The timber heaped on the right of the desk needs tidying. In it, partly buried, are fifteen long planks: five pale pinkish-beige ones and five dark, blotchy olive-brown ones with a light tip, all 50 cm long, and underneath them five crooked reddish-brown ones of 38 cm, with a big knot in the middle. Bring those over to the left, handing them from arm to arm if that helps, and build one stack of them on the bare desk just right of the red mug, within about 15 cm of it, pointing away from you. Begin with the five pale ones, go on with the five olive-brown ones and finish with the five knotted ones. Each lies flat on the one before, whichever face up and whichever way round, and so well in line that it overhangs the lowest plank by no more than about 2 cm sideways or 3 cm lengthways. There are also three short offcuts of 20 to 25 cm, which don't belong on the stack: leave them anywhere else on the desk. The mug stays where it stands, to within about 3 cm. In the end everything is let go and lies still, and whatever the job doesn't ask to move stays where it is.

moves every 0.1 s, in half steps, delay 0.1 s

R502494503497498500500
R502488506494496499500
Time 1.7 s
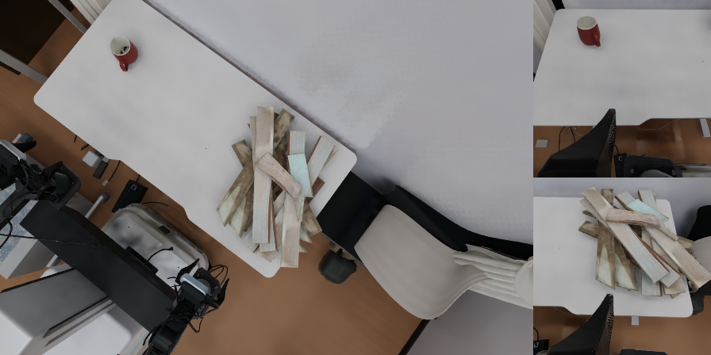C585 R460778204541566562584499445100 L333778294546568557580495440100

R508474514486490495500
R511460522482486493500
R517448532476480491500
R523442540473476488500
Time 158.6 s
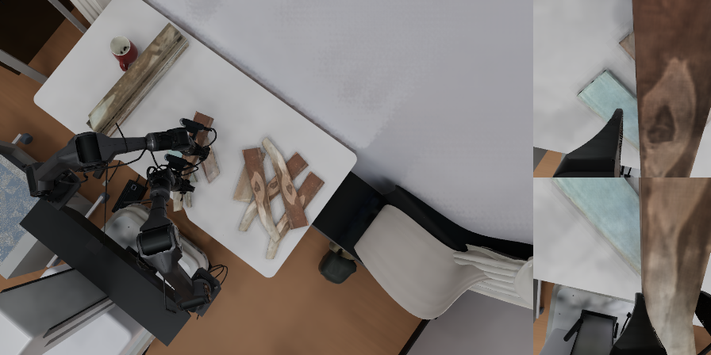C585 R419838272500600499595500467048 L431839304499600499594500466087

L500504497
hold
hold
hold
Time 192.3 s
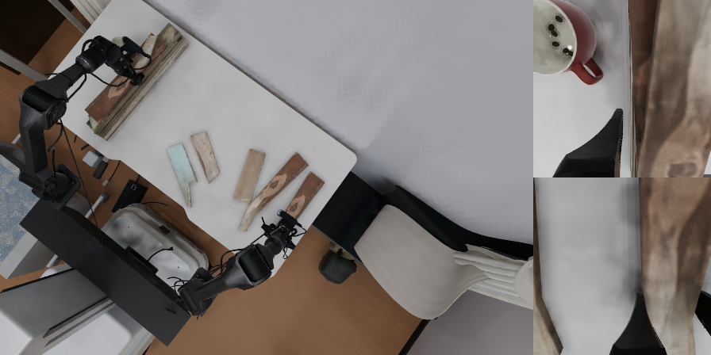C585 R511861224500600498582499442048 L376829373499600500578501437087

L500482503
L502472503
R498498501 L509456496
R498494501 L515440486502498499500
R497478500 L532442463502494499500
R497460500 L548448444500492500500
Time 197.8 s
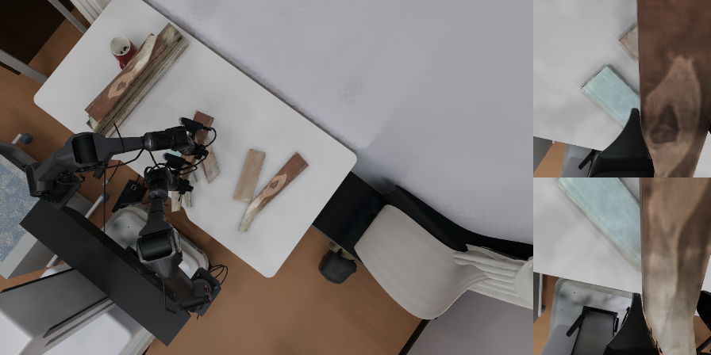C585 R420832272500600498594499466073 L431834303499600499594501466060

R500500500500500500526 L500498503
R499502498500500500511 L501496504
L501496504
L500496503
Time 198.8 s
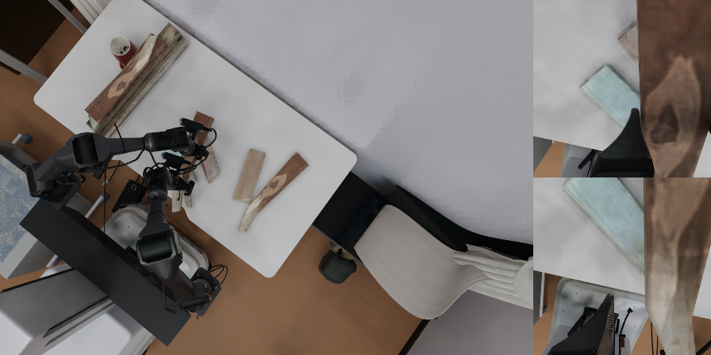C585 R420829273500600500594500467099 L431834303499600499594501466060

R581498454497504500500 L452476563500508500490
R606522441496506498500 L436468588503512500490
R622544436497508500500 L422460606503516500490
R627552439500506500500 L417458615503518500490
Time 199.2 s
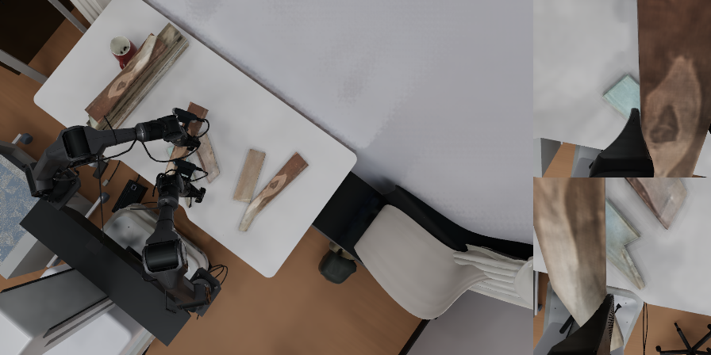C585 R434830264500600497593498464099 L422829315498600498592501462060

R632556439502506499500 L413456621503518500490
R630554440502506499500 L410456620503518500490
R630554440503506498500 L409458619501520502490
R630556437 L407458615502520503490
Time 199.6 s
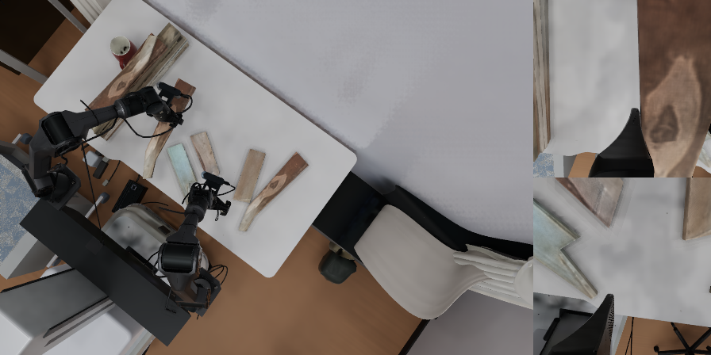C585 R456838254500600498592499460099 L409822336500600500589499454060

R626560435502504499500 L404466615501520504490
R624560435500504500500 L408470617502520503490
R602550443 L407478620502520503490
R581542452498502501500 L407490620502520503490
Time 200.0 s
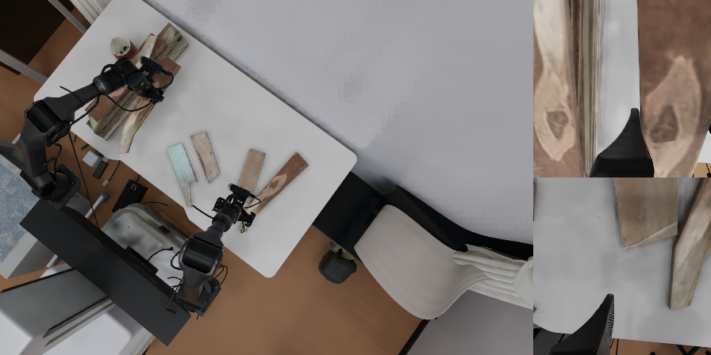C585 R476846244501600499591499458099 L395817356500600501584500446060

R546528468 L413502611500520503490
R523520480 L416510601498518504490
R510512493 L437510572496514505490
R505508496 L454508549495512504490
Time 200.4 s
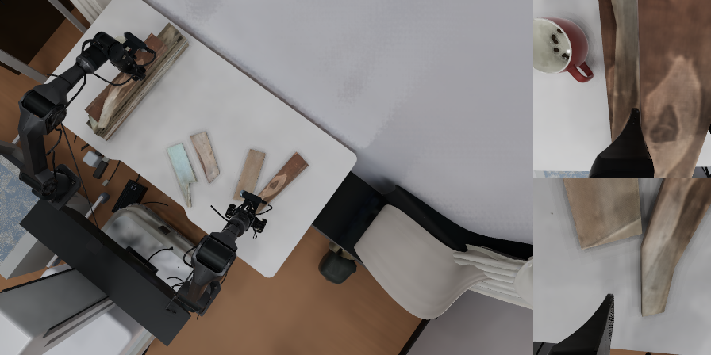C585 R482849240500600498591499459099 L381817375500600502579501439060

R503508498 L477508522497508502490
R502506499 L492508503497504502490
R502506499 L499506496
R502506499 L501506494
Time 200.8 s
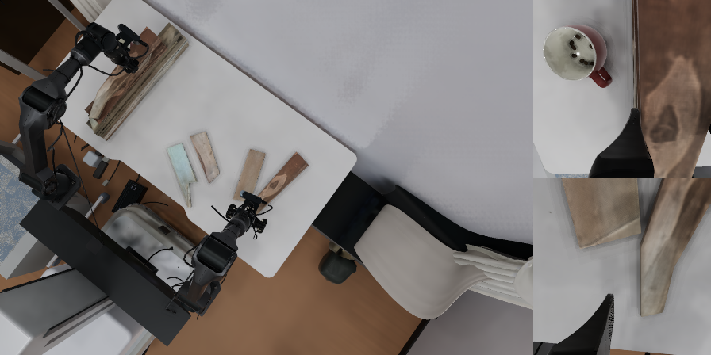C585 R482849240500600498591499459099 L378817378500600502578501437060

R502506499 L501506494
R502504499 L501506494
L501506494
L502504496
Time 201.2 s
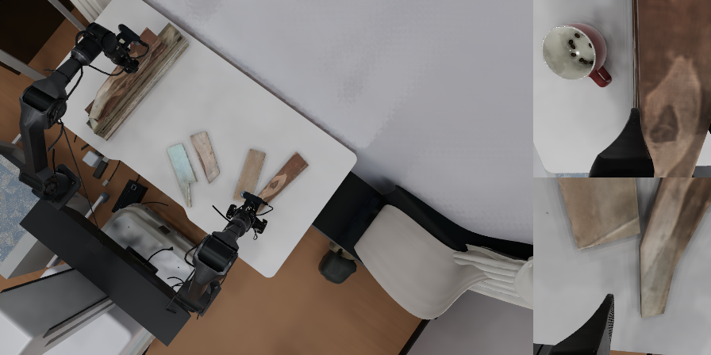C585 R482850240500600498590499457099 L378818378499600501578501437060

hold
hold
hold
hold
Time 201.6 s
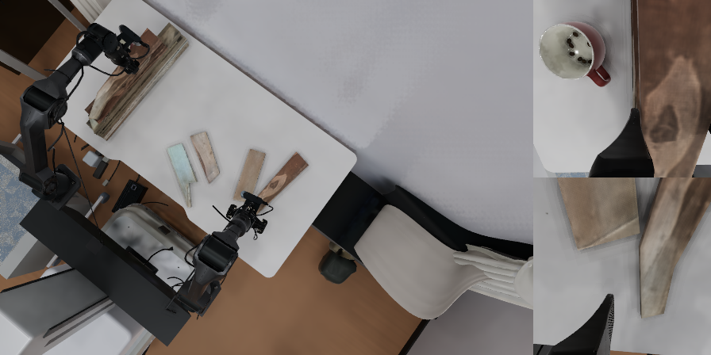C585 R482850240500600498590499457099 L378818377499600500577501437060

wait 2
R500516503502502499464 L500514500
R500530503502502499464 L500526500
R500526503502502499477 L500524500
R500526503500500500495 L500526500
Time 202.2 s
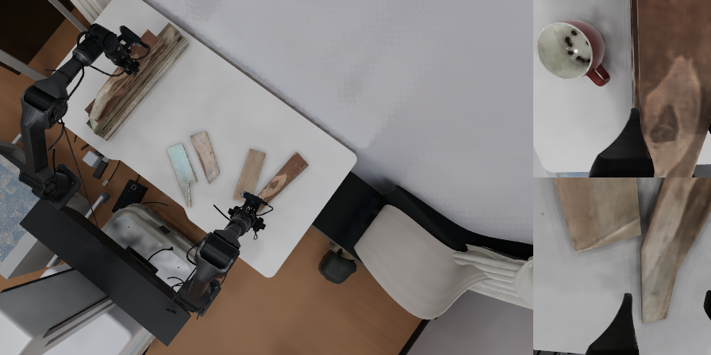C585 R482853240500600498590500457064 L378820377498600499577501437060

R498524504 L500522503500498500490
R498524504 L500520503
R498522504 L500518503
R499518506 L500516503
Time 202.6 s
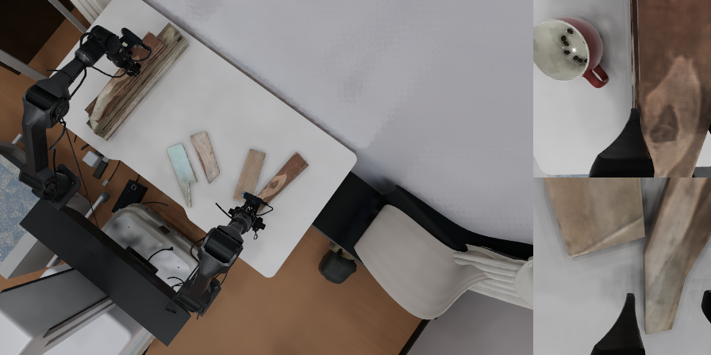C585 R482857240499600498590500457064 L378822377498600499577501437060

R501516504 L500516503
R501514504 L498512501
R500516503 L498512501
R498512504 L498512501
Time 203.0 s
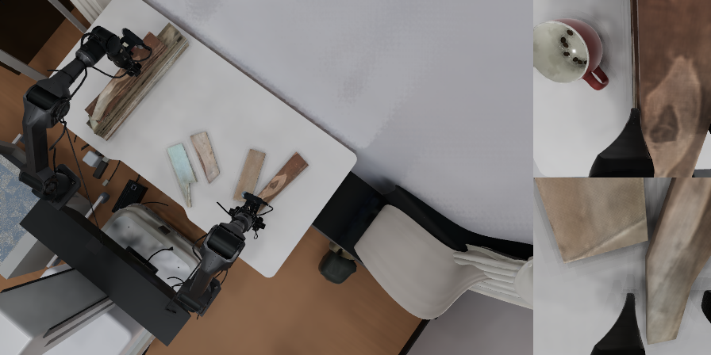C585 R482860240499600498590500457064 L378823377498600499577501437060

R498506504 L498512501
R498502504 L497512500
L497512500
L498512501
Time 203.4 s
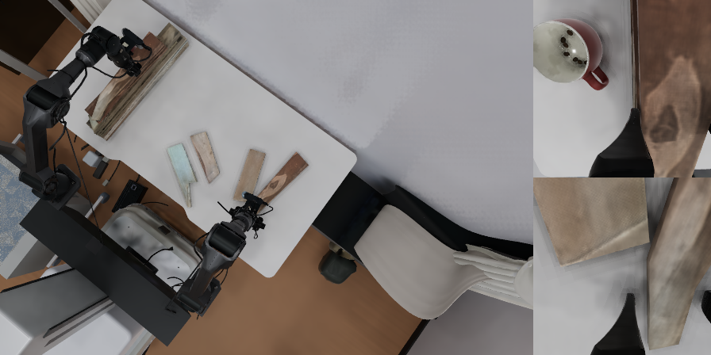C585 R482861240499600498590500456064 L378823377498600499577501437060

L498510501
L500510500
L499510498
L498510501
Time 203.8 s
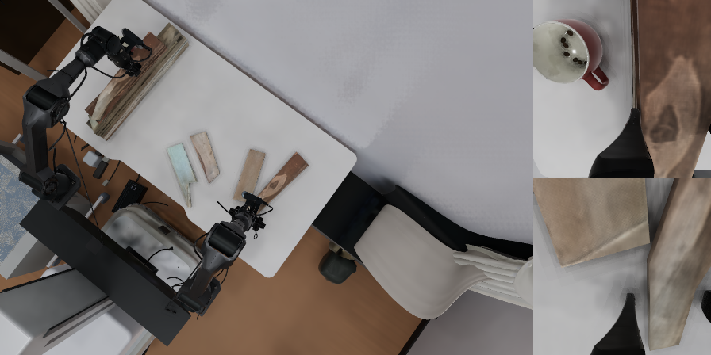C585 R482861240500600498590500457064 L378823377498600500577501437060

L498510501
L500510500
R500500500502502499460 L500508500500498500525
R500500500500502500460 L498510501500498500525
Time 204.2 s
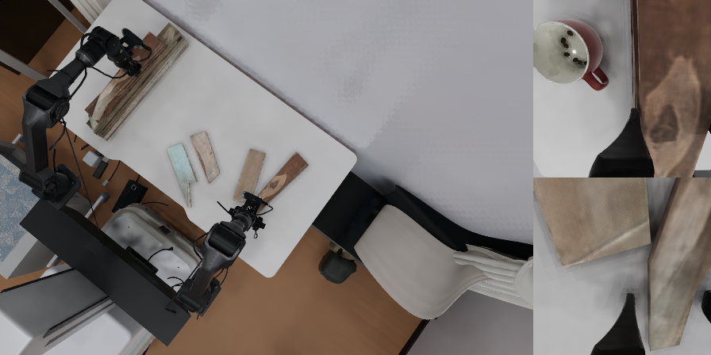C585 R482861241500600499590499457050 L378823377498600500577501437063

R500500500500500500460 L498508501500498500521
R500500497500500500462 L499498498
R499500496500500500462 L500490500
R499500498500500500462 L498490501
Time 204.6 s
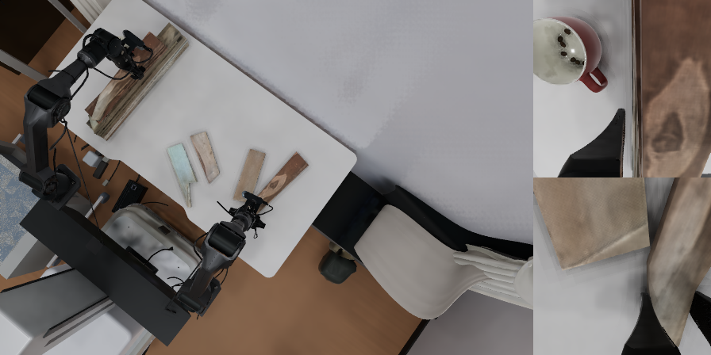C585 R482861241500600499590499456038 L378826377498600499578501437083

L498490501
L499484498
L498478497
R500498497 L502462486
R499498498 L504450472500498500500
R498482497 L522448443497494500500
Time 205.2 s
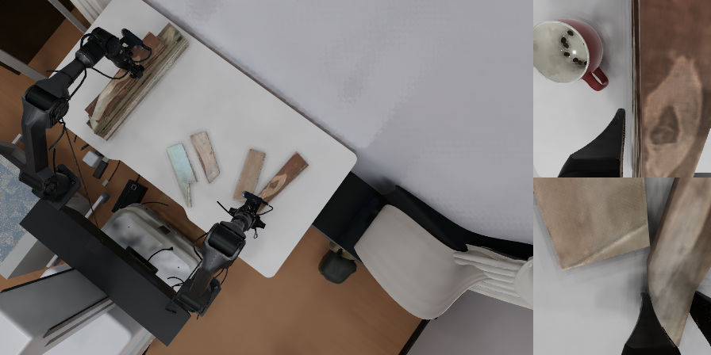C585 R482861241500600499590499456038 L378821376499600501578501438083

R499466498 L541454422497492500500
R488444507498498501490 L563472398497490500500
R472428513498494501490 L577486387497488500500
R442428529498488501490 L583498385497486500500
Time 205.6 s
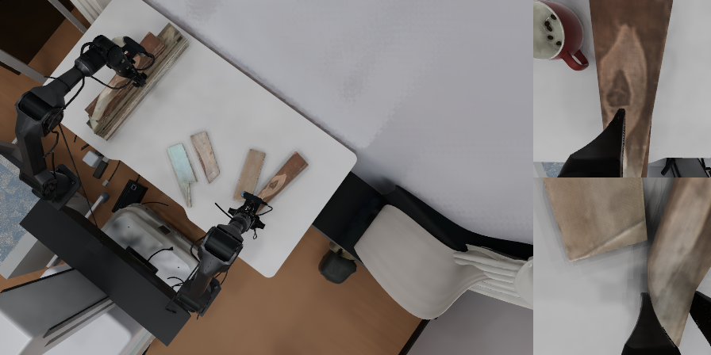C585 R481854241500600499591499458038 L386816361498600498581501442083

R414434539498486501490 L586500388499484498500
R390442550498482501490 L587504389502484499500
R378448557498480501490 L587506389502482499500
R372450563498478501490 L585510391500484497500
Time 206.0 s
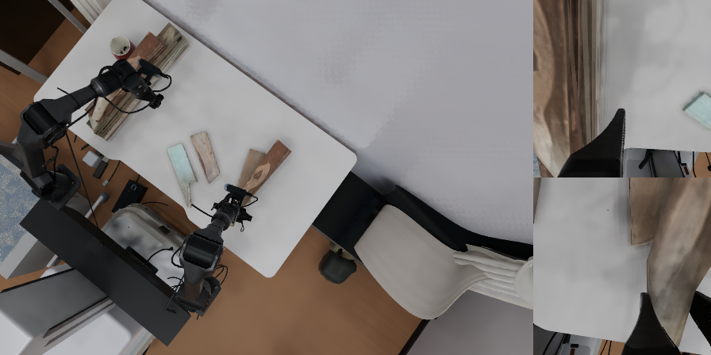C585 R464845248500600498595499469038 L400817342497600498586501449083

R373448571501478502490 L585512391500484497500
R375444574503478500490 L584516392500484497500
R372444573503478500490 L584518389499482498500
R371444572503478500490 L584522389500484500500
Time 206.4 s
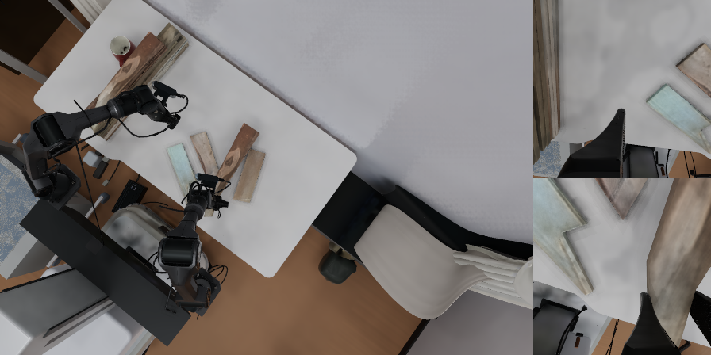C585 R444839259501600497599499484038 L413818324498600498590501456083

R372444569503478500490 L584522389500484500500
R389452559500482500490 L574526402500486500500
R406462548498484501490 L563528418500488500500
R437472532497490500490 L539536446498490501500
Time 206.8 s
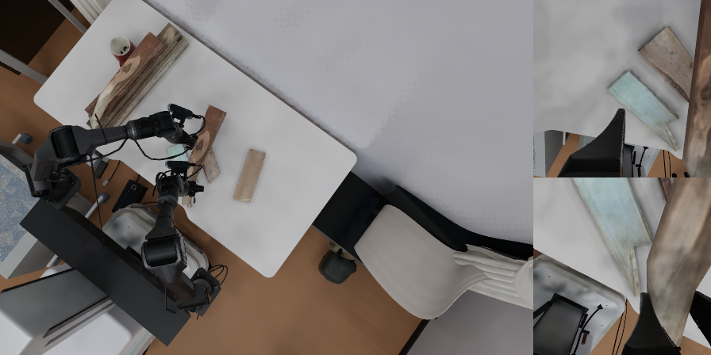C585 R424832270501600499600499497038 L427822308500600499593499463083

R460480520 L522540466498494501500
R480488510 L511542484
R492490506 L508540494
R498492507 L506534495
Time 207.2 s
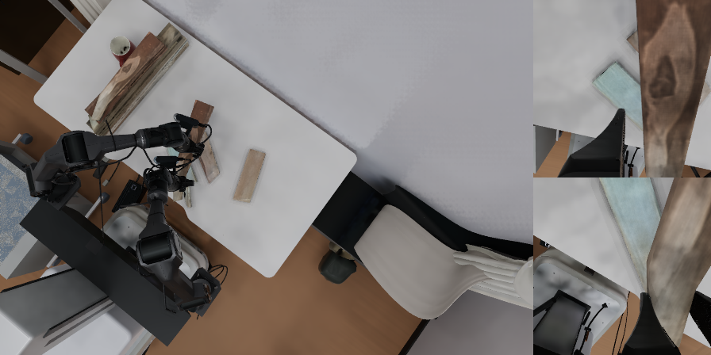C585 R420830271501600498600499499038 L429827304499600499594501465083

R498490507 L502528496
R496490508 L501520494
R498490507 L499514496
R498492507 L499510496
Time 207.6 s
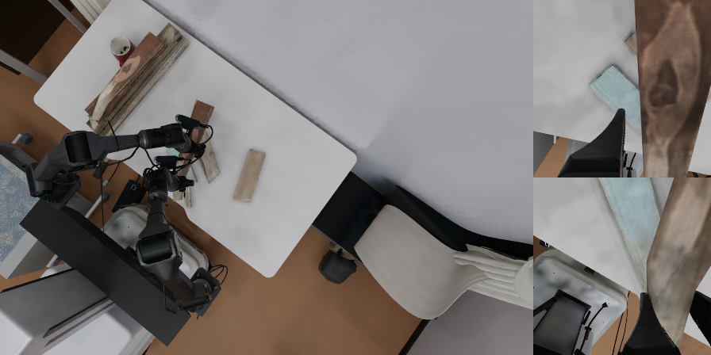C585 R420830272501600498600499499038 L429830304499600499594500465083

R498496504 L499508496
R498496501 L499510496
L499510496
L499508496
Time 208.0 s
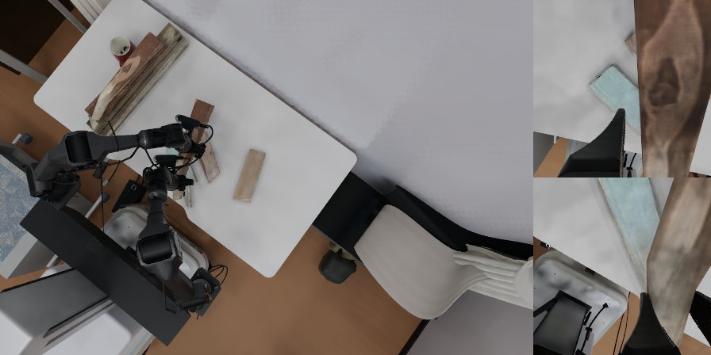C585 R420830272501600498600499499038 L429830304499600499594500465083

L499504496
hold
hold
hold
